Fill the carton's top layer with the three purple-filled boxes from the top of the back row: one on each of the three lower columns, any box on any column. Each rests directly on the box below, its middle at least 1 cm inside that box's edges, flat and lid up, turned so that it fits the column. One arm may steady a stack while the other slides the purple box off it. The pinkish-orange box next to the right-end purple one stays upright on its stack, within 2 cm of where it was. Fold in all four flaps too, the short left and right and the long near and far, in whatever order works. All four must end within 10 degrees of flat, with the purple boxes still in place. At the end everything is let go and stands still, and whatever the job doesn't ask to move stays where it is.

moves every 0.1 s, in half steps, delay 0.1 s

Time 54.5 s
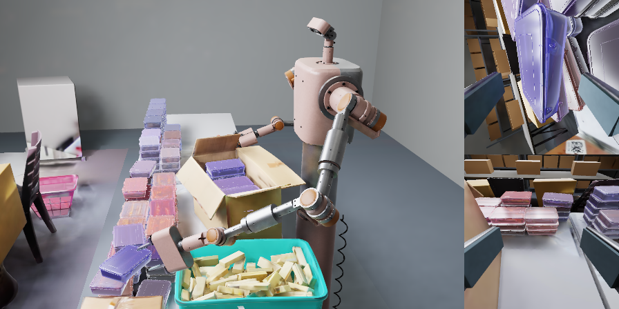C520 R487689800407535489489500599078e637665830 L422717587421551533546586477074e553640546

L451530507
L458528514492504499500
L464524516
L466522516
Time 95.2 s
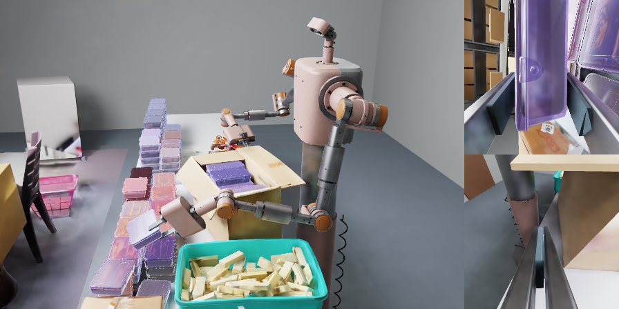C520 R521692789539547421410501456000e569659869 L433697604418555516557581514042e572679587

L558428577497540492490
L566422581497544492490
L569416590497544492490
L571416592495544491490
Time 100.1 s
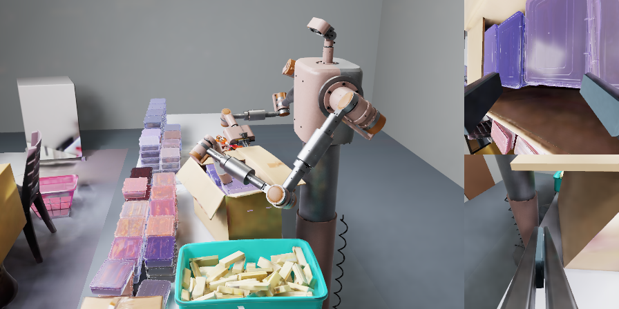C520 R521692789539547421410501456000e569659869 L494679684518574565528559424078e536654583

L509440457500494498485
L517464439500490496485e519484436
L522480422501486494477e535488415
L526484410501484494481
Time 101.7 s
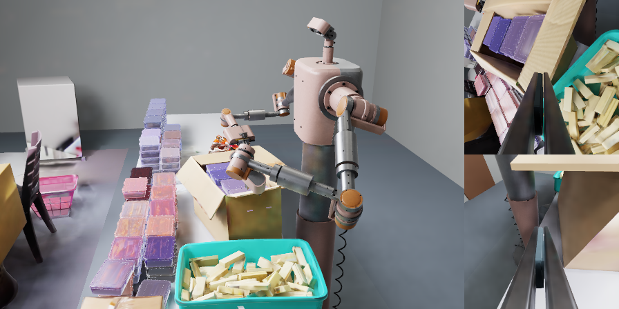C520 R521692789539547421410501456000e569659869 L514666619504570571565552445000e580636531

L509582495
L503566510
L494526542e483512510
L487496563e461506512
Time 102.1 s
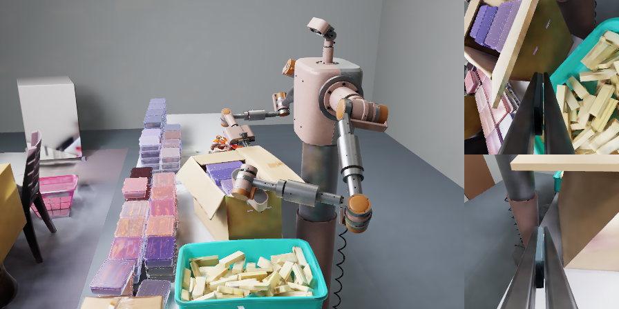C520 R521692789539547421410501456000e569659869 L515680621505571570567550445000e582639532

L485474567498500502500
L481468562
L479450564492502503500
L477434566488502503500
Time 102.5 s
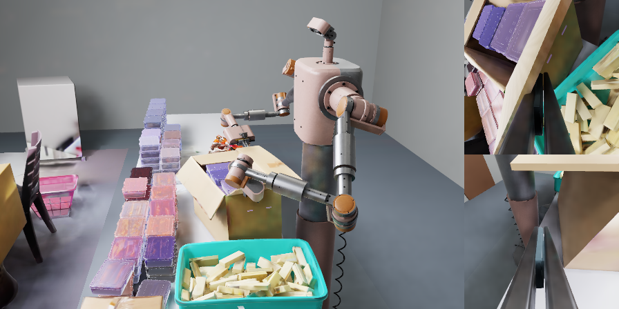C520 R521692789539547421410501456000e569659869 L511673634504573569568548445000e571640537

L470438577487504505500
L467452585485504504500e386472550
L466480593490504503500e397480557
L464500593496504504500
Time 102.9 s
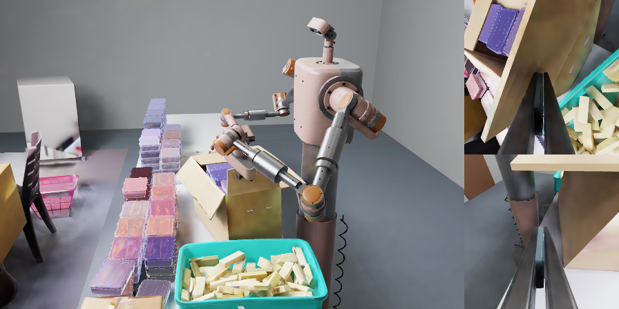C520 R521692789539547421410501456000e569659869 L505663650504579562566544440000e552638546

L467532587
L471550579
L482552554
L490546533e492514521
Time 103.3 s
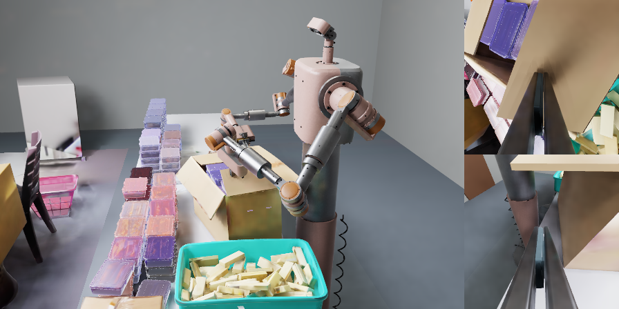C520 R521692789539547421410501456000e569659869 L499671666504579561565545439000e542641556

L494540517e499512510
L495540512
L497536508
L499534506
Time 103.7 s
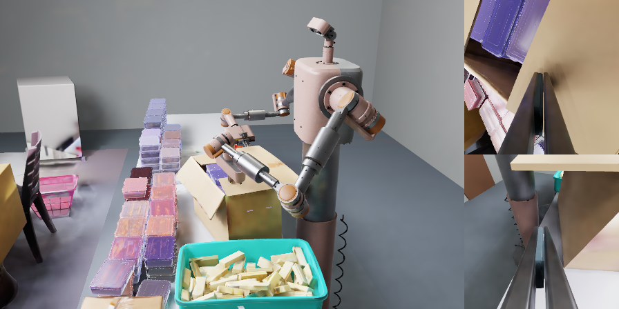C520 R521692789539547421410501456000e569659869 L498679668504579561565545439000e542643559

L500520504
L500508502
hold
hold
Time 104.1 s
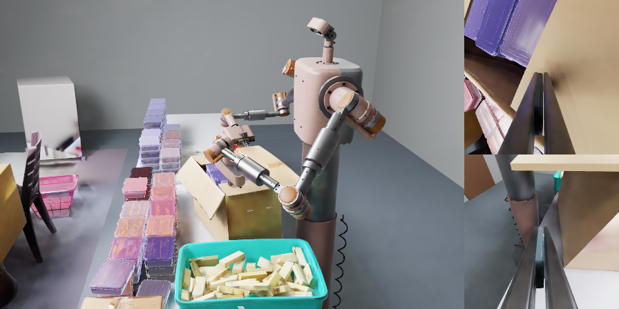C520 R521692789539547421410501456000e569659869 L498682668504579561566544439000e542645560

hold
L500486500
L500472500
L483462472504498500500
L470456444510496501500
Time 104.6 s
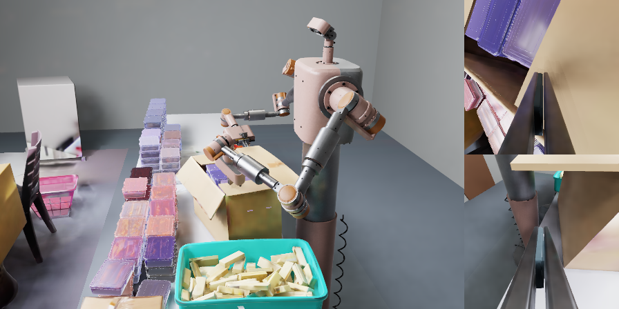C520 R521692789539547421410501456000e569659869 L497677667504578562565546439000e543643557

L453472413514492499500
L443488395516492498500
L455512397518490498500
L472528406520490498500e563504452
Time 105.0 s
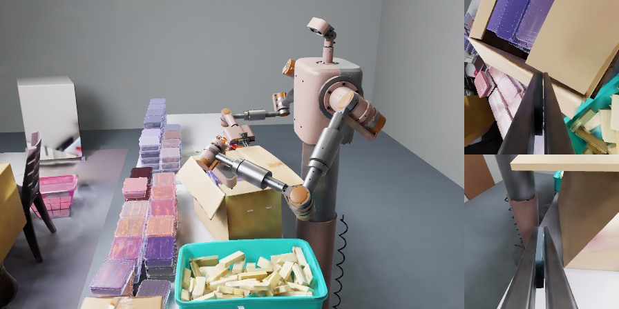C520 R521692789539547421410501456000e569659869 L487673649500570571567553448000e552643549

L502558424522490498500e581518458
L523580436525490497500
L537592452525490497500
L540594466525490497500
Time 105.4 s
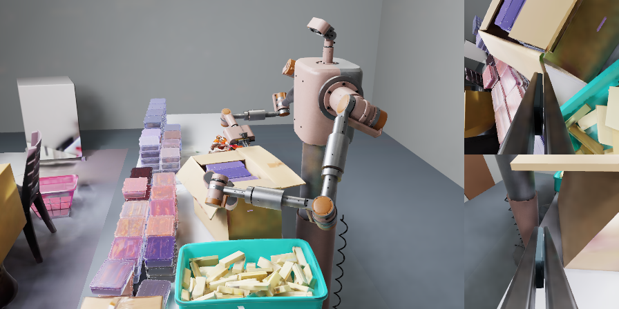C520 R521692789539547421410501456000e569659869 L490687636496557582568561460000e567648544

L526592485523490496500
L508588499523488494500e541550529
L497562510519490496500e519536526
L491538511510492497500
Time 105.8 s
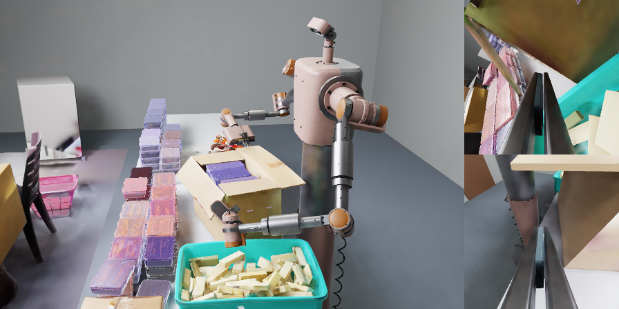C520 R521692789539547421410501456000e569659869 L493704634491545589572565474000e577657547

L493516507504496498500
L498504504
hold
hold
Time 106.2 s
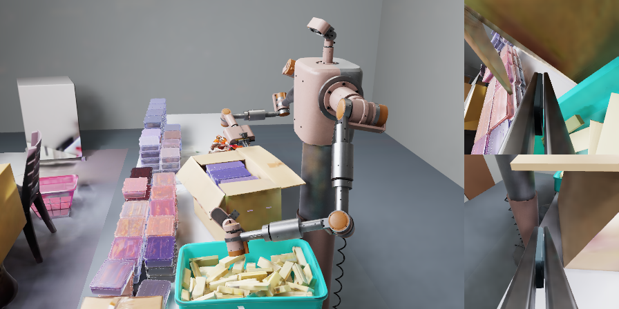C520 R521692789539547421410501456000e570659869 L492706635490543590572565477000e577660550

R503500492 L495498510
R506502485 L490498521
R516502460 L481500542
R527498438 L478500560
R532494429 L475498566
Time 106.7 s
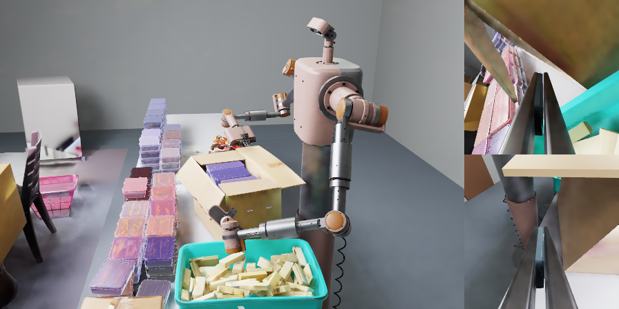C520 R523692782539547420410501457000e570660868 L488706643490543590573565478000e573661553

R532494429 L471494563
R525460456 L454472531
R518426482 L440448498500504500500
R497406494 L436428481500510502500e422450496
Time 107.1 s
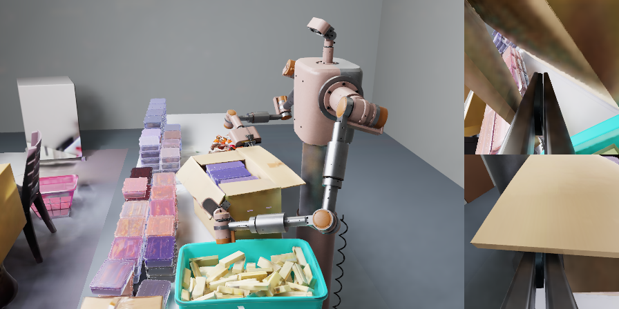C520 R528685772539547421410502457000e570662866 L481701649491543590572564476000e564659557

R481402492 L438416479500514502500e416440497
R460412484e434506475 L457406485500516500500
R444422476e420510461 L473400491500518500500
R425440466 L500398502500520502500
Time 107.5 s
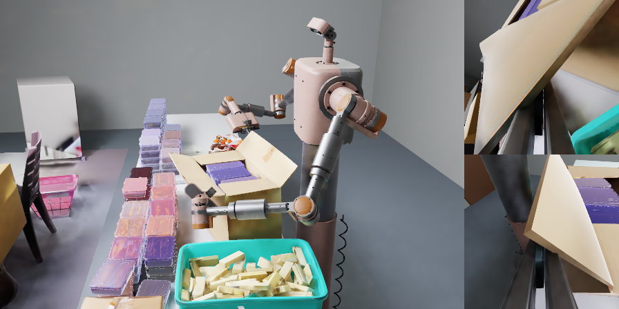C520 R522667770540547421410503456000e559661863 L472683646501543590569565468000e551649556

R414456461 L517400510500520502500
R408484458 L544412521500520502500
R408506458502500502500 L559424528500520500500e490466479
R418534461 L577446534500520502500e501474476
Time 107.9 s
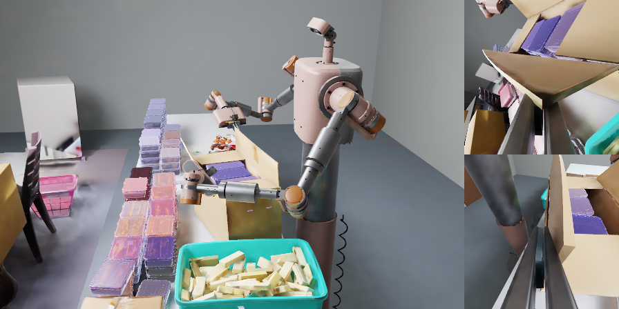C520 R504663762539547421410501457000e542662853 L479665650514543589564565459000e545642555

R425550464504500502500 L587466537498518502500
R446554474 L590494540492514503500
R466546482 L590516542488510503500
R481540490 L585542537485508504500
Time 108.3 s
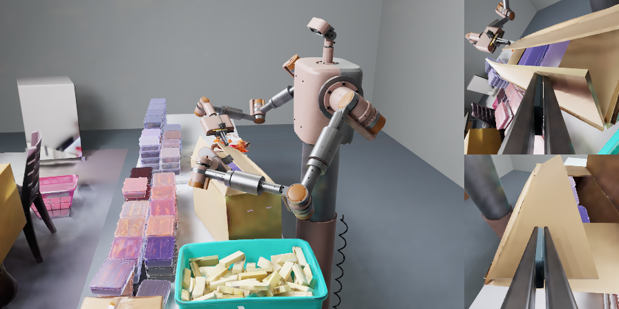C520 R492673757538549422410501456000e534663846 L497662659522547585559563450000e548641551

R487538495 L575558532485508504500
R490536495 L552556522490506503500
R492534495 L533546514494504503500
R496518498 L517542508494502501500
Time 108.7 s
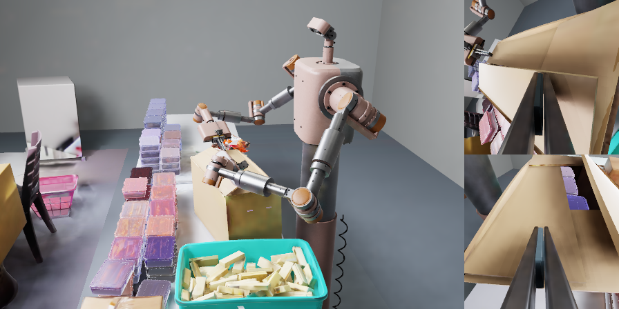C520 R490680756538549422410500457000e534663844 L508673664524554581555561443000e551643550

R500506500 L512540505494502501500
L508536503
L508534503496502502500
L504520500
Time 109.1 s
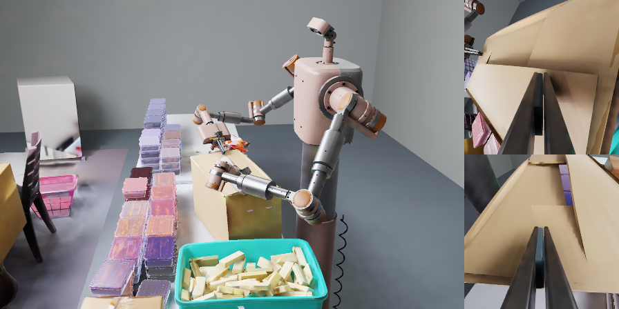C520 R490680756538549422410501457000e534664844 L510680664524557578554559440000e552644550

L502506500
hold
hold
R498490502 L502488496
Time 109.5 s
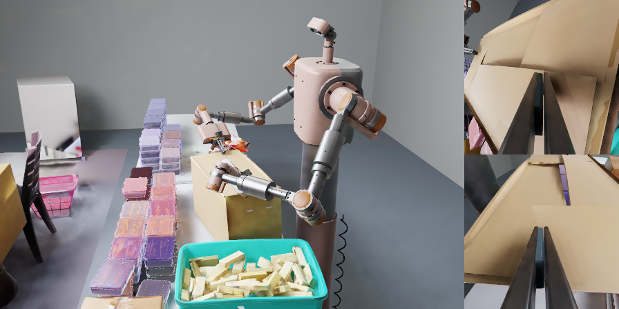C520 R490680756538549422410501457000e534663844 L510681664524558578554559440000e552644550

R497478506 L503476494
R494460517500500502514 L506460485500500500514
R489448525500500502506 L509450475500500500506
R487458531500500500511 L511460469500500500511
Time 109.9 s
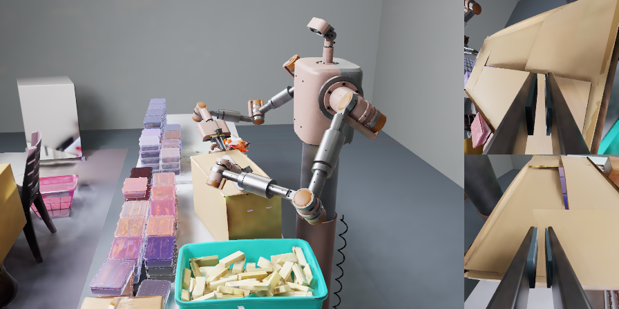C520 R489674758538549422410501457006e533662845 L511675661524558578554559440007e552642548

R487472531500500500512 L512474467500500500512
R484480535500500500521 L514482463500500500521
R484482539500500500516 L514484461500500500516
R484482540500500500520 L516484460500500500521
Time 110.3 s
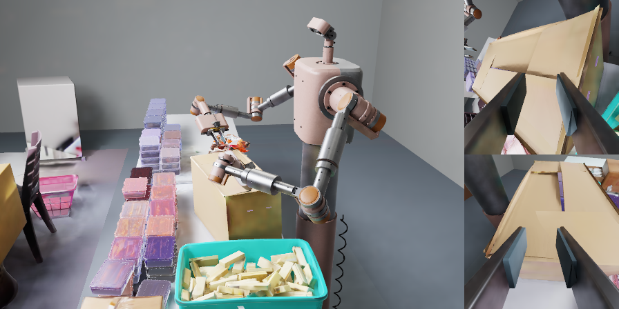C520 R486670765538550422410501456034e530659847 L513670654524558578554559440034e556638542

R484482540500500502516 L516484460500500500516
R484484540500500500521 L516486460500500500520
R484484540500500500516 L514486459500500500516
R484484537500502500517 L514486463500500500517
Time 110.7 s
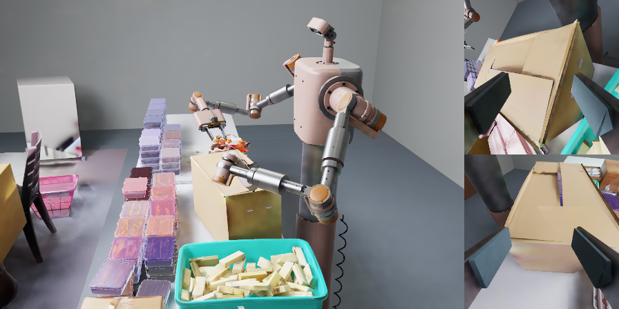C520 R483667773539550422410501456065e529655850 L517667646524558578553559440066e561634537

R486486533500502500512 L514486467500498500513
R492490519 L508494481
R497496506 L503498492
hold
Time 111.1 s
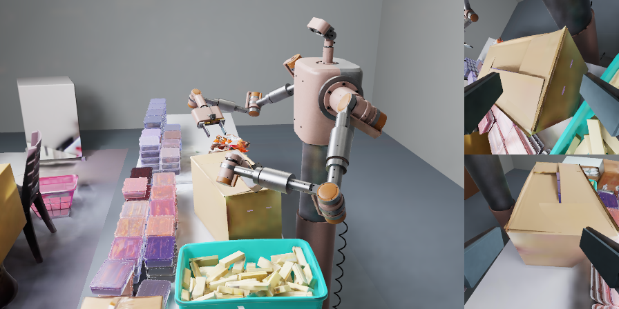C520 R481665777538550422410501457077e528654851 L518665642524558578554559440078e565632534

hold
hold
hold
hold
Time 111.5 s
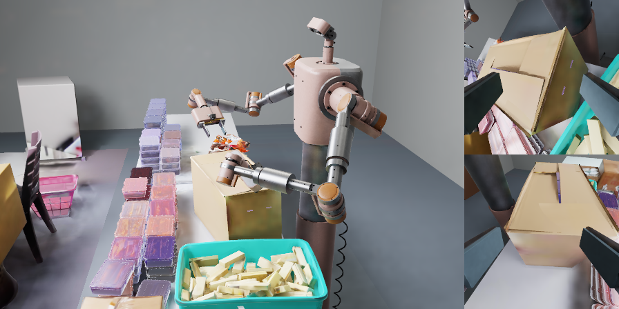C520 R481665777538550422410501457077e528654851 L518665642524558578554559440078e565632534

hold
hold
hold
hold
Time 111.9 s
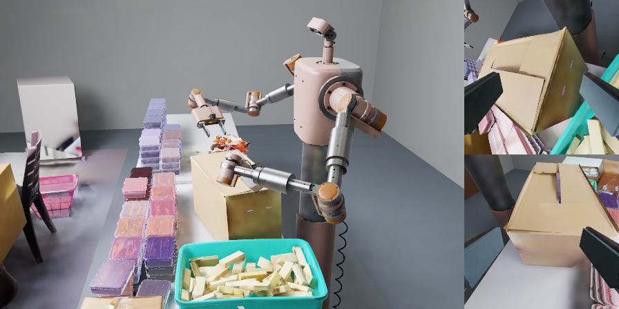C520 R481665777538550422410501457077e528654851 L518665642524558578554559440078e565632534

hold
hold
hold
hold
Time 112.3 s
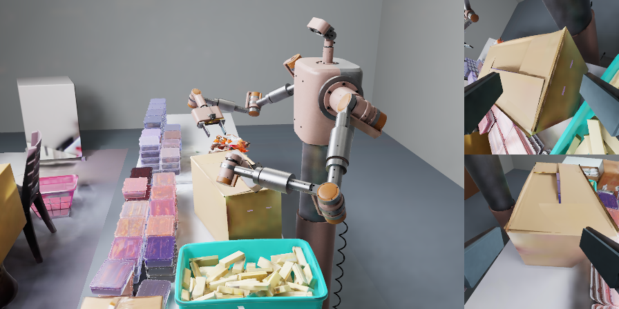C520 R481665777538550422410501457077e528654851 L518665642524558578554559440078e565632534

done
